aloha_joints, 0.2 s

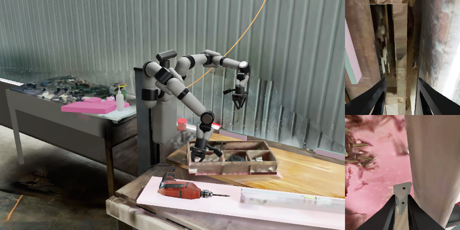R joints -95 37 -116 -71 105 59 9, 421 -364 57, -6 -37 -93, 35 -88 33, 14. L joints -62 80 -49 -107 -38 -77 -54, 399 303 158, 5 0 -100, 8 100 1, 39. Torso joints 560. Base. Camera 1028 -1626 827, -47 81 -34, 86 50 0
[-1.086, 1.398, -0.863, -1.859, -0.663, -1.339, -0.946, 0.43, -1.651, 0.653, -2.022, -1.247, 1.840, 1.037, 0.162, 0.16, 0.560, 0.000, 0.000, 0.000]

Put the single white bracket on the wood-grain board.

[-1.086, 1.398, -0.863, -1.859, -0.663, -1.339, -0.946, 0.45, -1.664, 0.656, -2.021, -1.255, 1.844, 1.046, 0.157, 0.00, 0.560, 0.000, 0.000, 0.000]
